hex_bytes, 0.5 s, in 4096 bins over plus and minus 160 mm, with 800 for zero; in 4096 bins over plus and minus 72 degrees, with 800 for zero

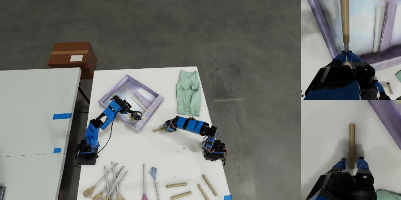R 109 882 290, -17 98 8, -24 -12 96, 32. L -118 815 367, 11 99 10, 74 -15 65, 8. Camera 911, 1 88 47, 100 -1 0

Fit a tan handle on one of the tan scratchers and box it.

8048048008027FD802B809057EB8377E28176BAFFF
